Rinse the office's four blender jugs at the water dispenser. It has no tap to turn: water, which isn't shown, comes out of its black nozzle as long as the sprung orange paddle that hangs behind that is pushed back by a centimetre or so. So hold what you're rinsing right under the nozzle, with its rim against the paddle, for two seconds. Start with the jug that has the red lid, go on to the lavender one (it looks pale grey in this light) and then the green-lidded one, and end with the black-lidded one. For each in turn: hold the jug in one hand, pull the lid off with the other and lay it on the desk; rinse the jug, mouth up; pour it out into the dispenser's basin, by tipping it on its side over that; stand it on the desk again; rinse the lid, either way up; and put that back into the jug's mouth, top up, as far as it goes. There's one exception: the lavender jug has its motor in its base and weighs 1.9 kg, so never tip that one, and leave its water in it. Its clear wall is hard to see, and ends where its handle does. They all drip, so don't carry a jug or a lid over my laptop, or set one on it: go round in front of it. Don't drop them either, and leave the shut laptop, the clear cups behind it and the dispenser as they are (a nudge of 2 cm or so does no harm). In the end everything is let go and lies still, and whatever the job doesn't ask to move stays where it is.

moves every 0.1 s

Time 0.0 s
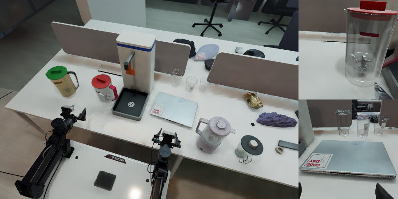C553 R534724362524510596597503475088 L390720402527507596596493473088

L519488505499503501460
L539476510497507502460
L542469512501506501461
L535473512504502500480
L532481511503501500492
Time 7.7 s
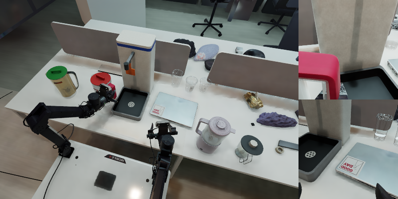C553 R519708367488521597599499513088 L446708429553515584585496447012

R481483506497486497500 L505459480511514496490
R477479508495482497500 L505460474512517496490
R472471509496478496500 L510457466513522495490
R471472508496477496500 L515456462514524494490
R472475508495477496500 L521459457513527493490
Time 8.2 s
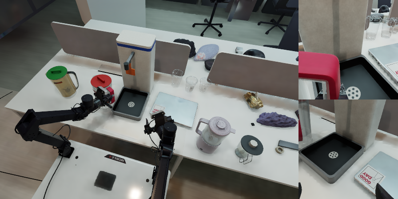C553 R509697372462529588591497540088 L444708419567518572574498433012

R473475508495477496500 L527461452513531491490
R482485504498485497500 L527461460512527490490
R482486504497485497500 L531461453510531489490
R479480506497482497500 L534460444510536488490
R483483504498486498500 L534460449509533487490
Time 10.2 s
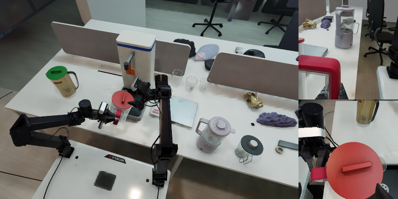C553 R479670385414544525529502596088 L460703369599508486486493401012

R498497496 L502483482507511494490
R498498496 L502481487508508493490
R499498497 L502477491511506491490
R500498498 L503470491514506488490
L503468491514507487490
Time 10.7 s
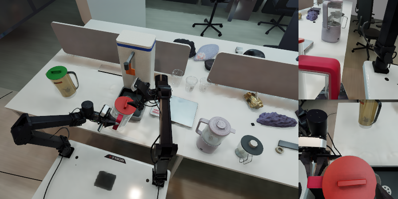C553 R478669384413543523527503596088 L460707363596512476478485404012

L502468493514506487490
L502468497515504487490
L502467499515502487490
L502467499515502487490
L502467500515502487490
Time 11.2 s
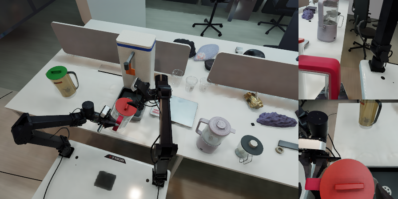C553 R478669384413543523527503596088 L461707362596512474476485404012

L501466500515502486490
L501471500513502488490
L500479500509501491490
L500489500505500495490
L500495500502500498490
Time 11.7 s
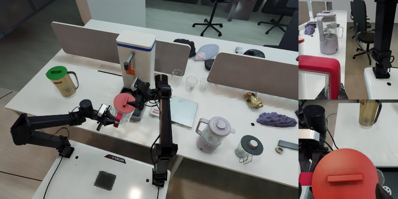C553 R478669384413543523527503596088 L461699362596505473473498404012

L500498501
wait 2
R496512502503499506500
R493522503505498513500
R492525506508497516500
R493520507510497517500
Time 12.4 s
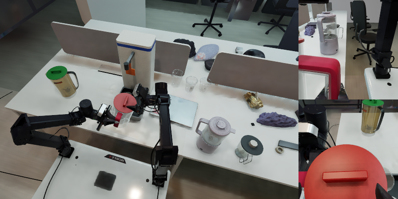C553 R476679384407529522524503597088 L461699362596505473473499404012

R491515506509497514500
R489510506508498511500
R485503506506499506500
R482499505503500503500
R488498504
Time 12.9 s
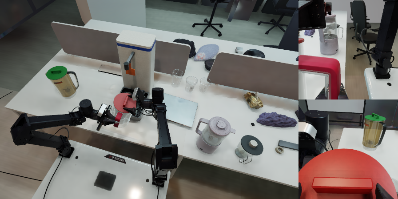C553 R470684386403515520520499598088 L461699362596505473473499404012

R493500505
R495500505
R496501504
R499502504
R500502504
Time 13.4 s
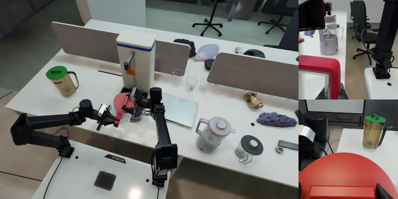C553 R468684386403515520520499598088 L461699362596505473473499404012

R500501504
R500501503501502499460
R500501503501502499460
R500501502501502499460
R500501500500501500460
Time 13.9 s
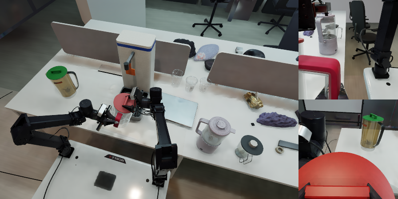C553 R468684387404515522522499598066 L461699362596505472472499404012

R500501500500500500460
R500500500500500500460
R497500501499500495490
R495499502498500491490
R494501501497500489490
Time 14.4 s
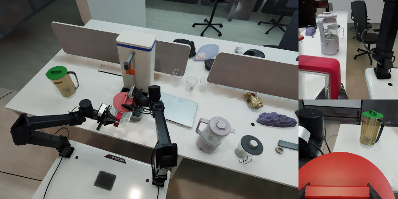C553 R467683388405521523523497597066 L461699363596504473473499404012

R494503500496500489490
R493504499495500488490
R492505499494500488490
R492506499494499488490
R492506498494499488490
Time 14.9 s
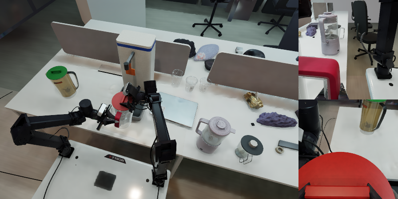C553 R464682389411539522523498597066 L461698363596504474474499404013

R494505497496499492490
R496505496497499496490
R497504496497499499490
R497504496497498500490
R497504496498498500490
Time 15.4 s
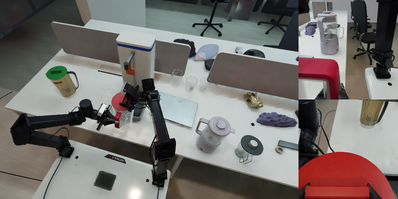C553 R464683389413544522523498597066 L461699362596505473473498404013

R497503496
R497503496
R497503497
R498502497
R498501497
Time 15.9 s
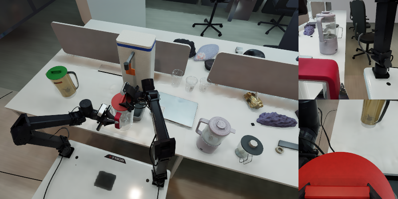C553 R464683389413545521523498597066 L461699362596505472472498404013

R499500497
R499500497
R499490497
R499479497
R512475494499503501490
R525473491501507502490 L500503501
R522478493502506503490 L500506501498499503490
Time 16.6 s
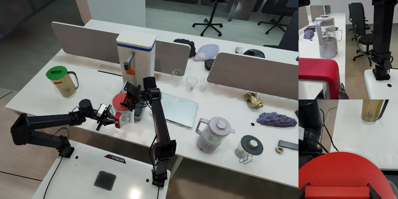C553 R467678386415547522526502597066 L461697362596503472472501404013

R526482494503508503490 L500506502498499502490
R533488495504510502490 L499504499
R541487494504513501490 L499501497
R528486497505509501490 L499501497
R527491497504509501490 L500501498
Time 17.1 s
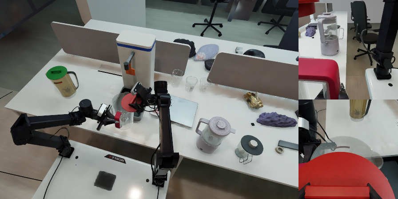C553 R480676382418546533539502592066 L461698362596504473473500404013

R534495496504511501490
R542495494505514501490
R528493496506509501490
R524501498505510501490
R527510499505512501490
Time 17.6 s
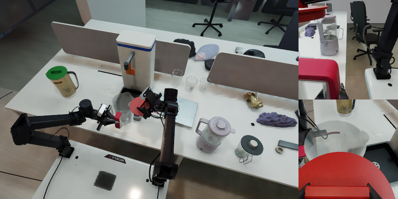C553 R493679378424546546553502585066 L461698362596504473473500404013

R534514500506515500490
R526519504507514499490
R519524507506513499490
R516527509506512499490
R514513510506509499490
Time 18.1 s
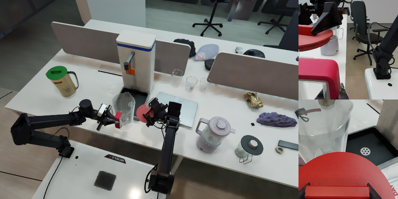C553 R501694377433546558566503575066 L461698362596504473473500404013

R511513511507509499490
R508519512507509499490
R508528513506510498490
R507513513506508498490
R507512513507508498490
